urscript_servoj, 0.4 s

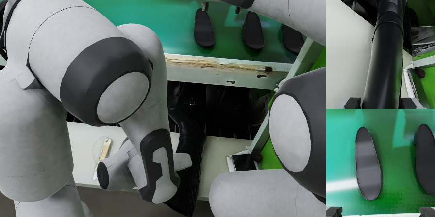R joints -4 -23 10 -127 -1 122 60, 491 -165 474, 30 -5 -95, -15 -99 1, 76. L joints -64 9 15 -168 -165 129 155, 214 -49 67, 39 -70 -60, -8 -67 74, 38. Camera -182 11 841, 64 -2 -77, -1 -100 2
servoj([-0.0678, -0.3984, 0.1790, -2.2224, -0.0123, 2.1284, 1.0445]) # right
rq_move(6) # right
servoj([-1.1084, 0.1624, 0.2612, -2.9408, -2.8875, 2.2439, 2.6997]) # left
rq_move(132) # left

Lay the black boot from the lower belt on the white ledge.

rq_move(0) # right
servoj([-1.1039, 0.1582, 0.2600, -2.9583, -2.8877, 2.2249, 2.7034]) # left
rq_move(166) # left
